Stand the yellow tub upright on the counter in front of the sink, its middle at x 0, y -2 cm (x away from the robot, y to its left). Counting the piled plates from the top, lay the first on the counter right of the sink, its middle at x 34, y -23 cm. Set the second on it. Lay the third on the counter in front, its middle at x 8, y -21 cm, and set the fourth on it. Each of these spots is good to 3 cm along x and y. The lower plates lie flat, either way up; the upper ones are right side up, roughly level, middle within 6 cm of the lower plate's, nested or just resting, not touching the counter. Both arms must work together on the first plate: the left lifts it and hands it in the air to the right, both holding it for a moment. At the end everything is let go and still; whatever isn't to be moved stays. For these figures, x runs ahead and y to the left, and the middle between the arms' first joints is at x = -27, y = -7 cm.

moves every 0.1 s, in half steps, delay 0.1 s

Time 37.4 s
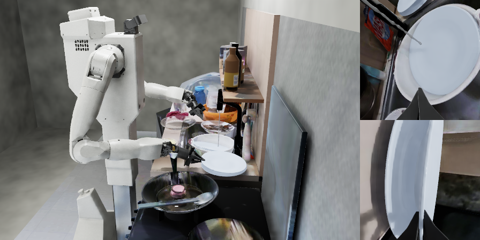C520 R535702644595532495532405498004e385667602 L538685757538546419424565501000e412650827

R506486497
R502494500
R500500500
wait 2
R500516504
R503528508
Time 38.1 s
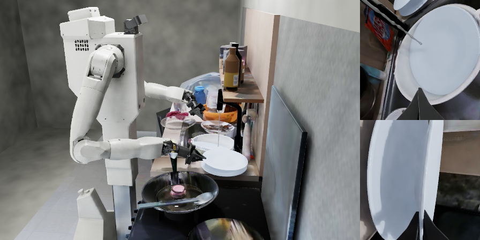C520 R536699643595530494530404498004e386667603 L538684757538545419424565501000e412650827

R501538510
R501536514
R503526510
R502518504
R500514502
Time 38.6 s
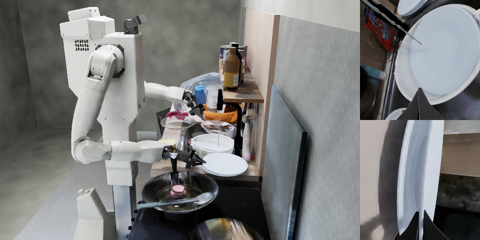C520 R536706645596529494529404499003e386668605 L538684757538545419424565501000e412650827

R498512502
R498512502
R496512502
R496510502
R496510502
R498508502
R498506502
R498504500
R498504500
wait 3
R500502500500500500514
R498504500500500500512
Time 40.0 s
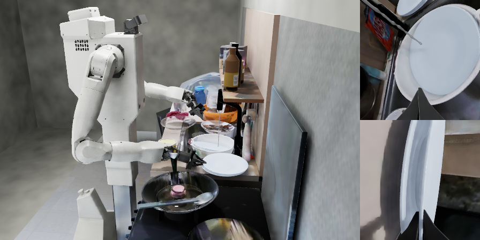C520 R537707645596529495529404499004e386668606 L538684757538545419424565501000e412650827

R486502501500500498510
R472504501
R454506501 L512510495508496503500
R442506500 L523522490517492504500
R439504498 L546542479531482511500
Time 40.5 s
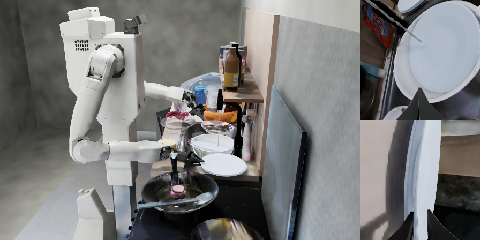C520 R534706646596527495527404498014e384668606 L539685758538547421424565502000e412650827

R441502498 L561552472542476516500
R465500495 L546526475527484509500
R480470498 L550518479525484506500
R494468497 L541522488525484506500
R492446499498498498500 L538538482529484511500
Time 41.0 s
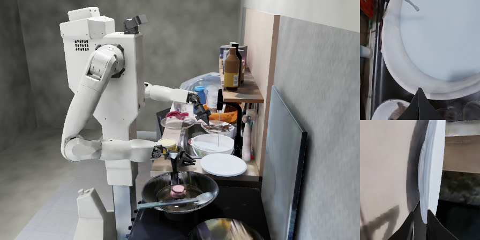C520 R522705647595529495529404498014e375664603 L550697753544572446417555506000e425655821

R491470495 L540522482523486508500
R496474521494482505500 L548528481527484509500
R498494520495484507500 L545522483523484508500
R500488536493476509500e521488466 L550528481527482509500
R506484521494484505500e514494480 L542524482523484508500
